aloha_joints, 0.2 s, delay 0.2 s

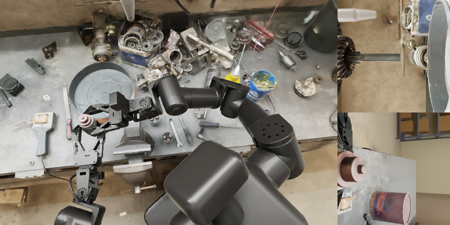R joints -46 -27 47 -119 -60 45 -12, 500 139 268, 54 80 -27, 83 -56 0, 52. L joints -56 75 -90 -124 -121 24 -22, 502 124 245, 83 -56 -1, 56 83 0, 54. Camera 109 74 1001, 28 -25 -93, -65 -76 1
[-0.972, 1.315, -1.564, -2.170, -2.116, 0.414, -0.387, 0.57, -0.806, -0.474, 0.818, -2.073, -1.042, 0.777, -0.210, 0.54]

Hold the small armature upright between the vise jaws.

[-0.973, 1.315, -1.563, -2.170, -2.116, 0.414, -0.387, 0.21, -0.808, -0.472, 0.817, -2.072, -1.044, 0.781, -0.212, 0.11]
